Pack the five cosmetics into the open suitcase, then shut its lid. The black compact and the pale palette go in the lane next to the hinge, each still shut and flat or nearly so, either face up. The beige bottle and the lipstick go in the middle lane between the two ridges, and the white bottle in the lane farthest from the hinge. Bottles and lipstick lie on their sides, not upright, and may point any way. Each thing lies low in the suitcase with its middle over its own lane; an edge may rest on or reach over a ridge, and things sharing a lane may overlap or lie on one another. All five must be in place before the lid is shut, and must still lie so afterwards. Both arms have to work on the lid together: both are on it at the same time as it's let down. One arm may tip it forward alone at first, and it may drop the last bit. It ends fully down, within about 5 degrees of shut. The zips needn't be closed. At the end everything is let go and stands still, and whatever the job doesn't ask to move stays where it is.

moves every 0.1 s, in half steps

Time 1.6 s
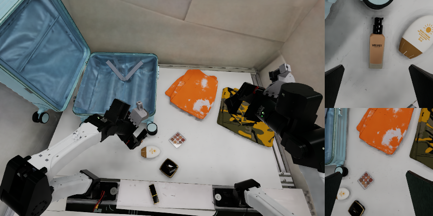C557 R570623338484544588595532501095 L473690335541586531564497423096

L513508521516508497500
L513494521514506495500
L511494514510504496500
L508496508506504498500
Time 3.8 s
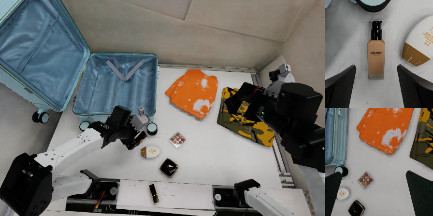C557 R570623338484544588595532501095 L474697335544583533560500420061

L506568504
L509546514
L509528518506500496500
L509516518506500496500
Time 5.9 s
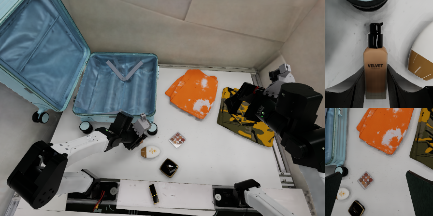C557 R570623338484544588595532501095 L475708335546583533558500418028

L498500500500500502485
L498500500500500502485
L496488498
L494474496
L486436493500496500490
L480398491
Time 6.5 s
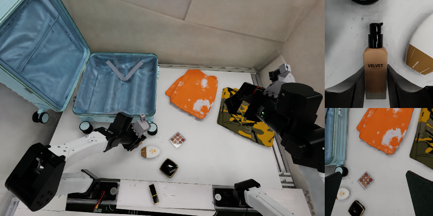C557 R570623338484544588595532501095 L474706333545584531558499418028

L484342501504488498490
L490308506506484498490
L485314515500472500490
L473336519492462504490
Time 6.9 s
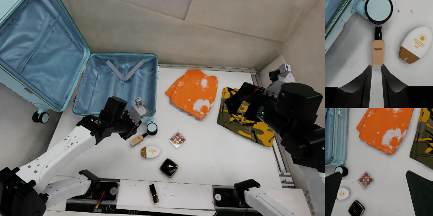C557 R570623338484544588595532501095 L475677338548578540562503421014

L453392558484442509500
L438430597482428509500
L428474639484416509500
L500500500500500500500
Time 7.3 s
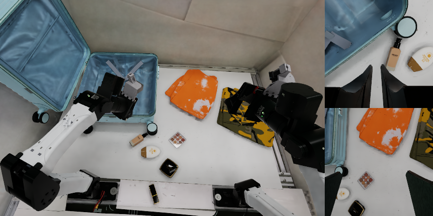C557 R570623338484544588595532501095 L469666353533582547581500441013

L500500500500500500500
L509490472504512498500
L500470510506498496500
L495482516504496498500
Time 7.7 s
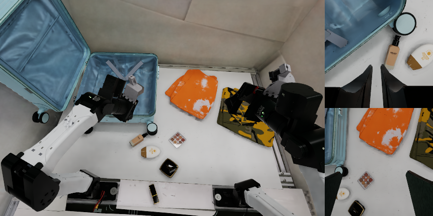C557 R570623338484544588595532501095 L471668350535583544579500438013

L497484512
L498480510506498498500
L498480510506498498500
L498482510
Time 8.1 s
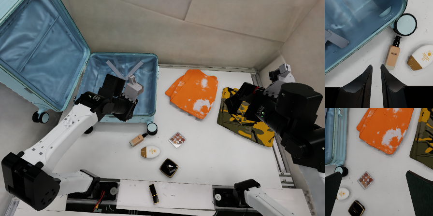C557 R570623338484544588595532501095 L470667351535582545579500439013

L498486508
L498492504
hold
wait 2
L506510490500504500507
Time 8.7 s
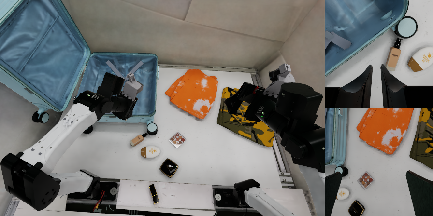C557 R570623338484544588595532501095 L470666351535581546579500439013

L509520480500508500507
L520554451498524502530
L531586425498538504525
L536618416496544504539
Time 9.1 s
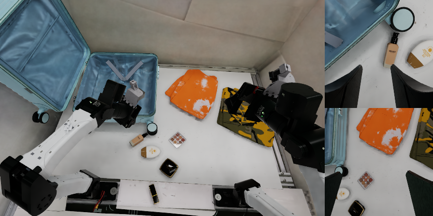C557 R570623338484544588595532501095 L472673345538583542573501432045

L537630430498544502522
L526606463502530500516
L519580487504518498500
L518540501506510496500
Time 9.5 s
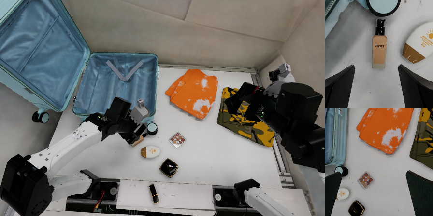C557 R570623338484544588595532501095 L474688338542584535564501423064

L516524503506506496500
L512522495502506498500
L505524488
L503524484496506500500
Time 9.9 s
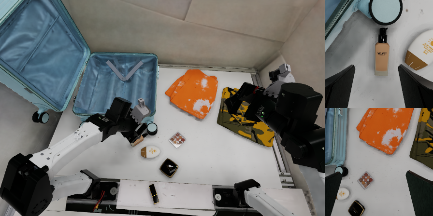C557 R570623338484544588595532501095 L475688340544582538563502423064

L503524482494504502500
L503520484494504502500
L504512490
L500508496
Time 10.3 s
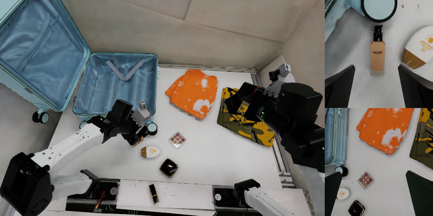C557 R570623338484544588595532501095 L476690338544583535561501421064

L498504498
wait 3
L498514500
L498526500
L498556498500502500494
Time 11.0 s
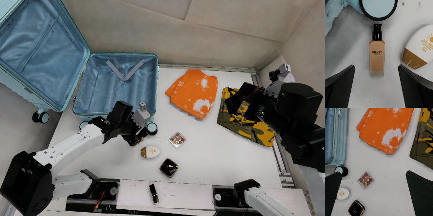C557 R570623338484544588595532501095 L475693338543583534561501421064

L498574500500502498494
L502574504502502498495
L507560512506502496500
L511534520510502494500
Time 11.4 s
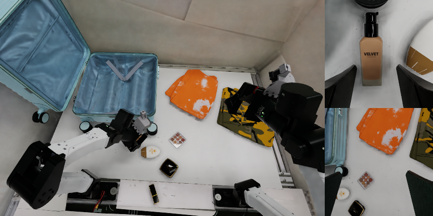C557 R570623338484544588595532501095 L474706335542585530560498420059

L511518522512502493500
L509508520510500494500
L507506516508500496500
L505504512506500498500
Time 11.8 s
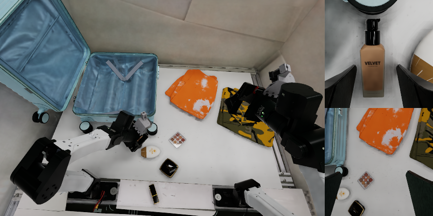C557 R570623338484544588595532501095 L475709336544584533560500420059

L502500508
L500500506
L498500504
L498500504
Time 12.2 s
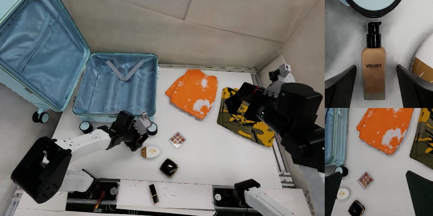C557 R570623338484544588595532501095 L476709337545583534560500420059

hold
hold
L498500500500500500460
L496500500500500500460
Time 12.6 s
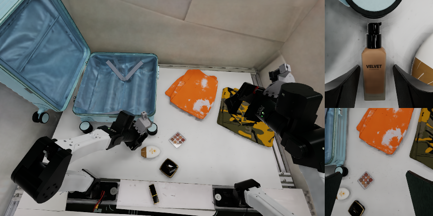C557 R570623338484544588595532501095 L476709337545583534560500420038

L498500500500500500464
L498500500500500500485
L498500500500498500485
L498500500500498500485
L494488498
L488476497
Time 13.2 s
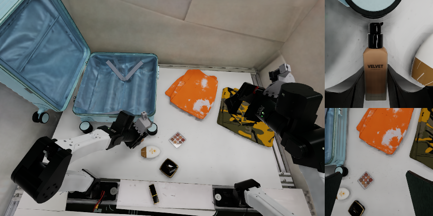C557 R570623338484544588595532501095 L476709337545583534560501420028

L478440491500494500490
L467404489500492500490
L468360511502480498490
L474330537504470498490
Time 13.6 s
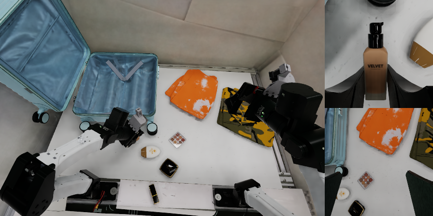C557 R570623338484544588595532501095 L471696337543582537564501423024

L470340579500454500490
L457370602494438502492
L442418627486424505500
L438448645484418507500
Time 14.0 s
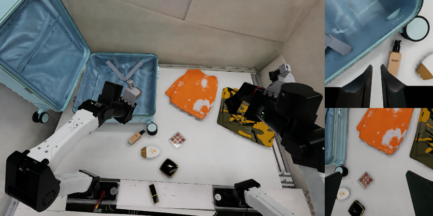C557 R570623338484544588595532501095 L467676356534581549582501442013

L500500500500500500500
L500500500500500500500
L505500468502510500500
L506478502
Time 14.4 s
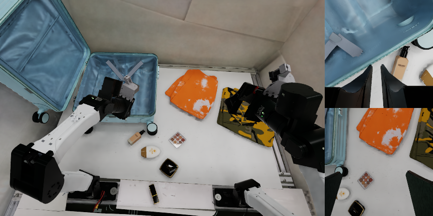C557 R570623338484544588595532501095 L466677358531581550584501446013

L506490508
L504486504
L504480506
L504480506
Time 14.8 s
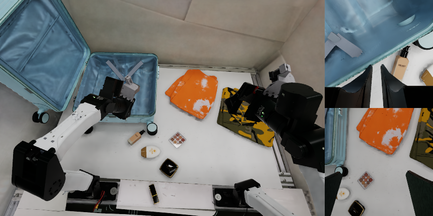C557 R570623338484544588595532501095 L466677358530582549584501446013

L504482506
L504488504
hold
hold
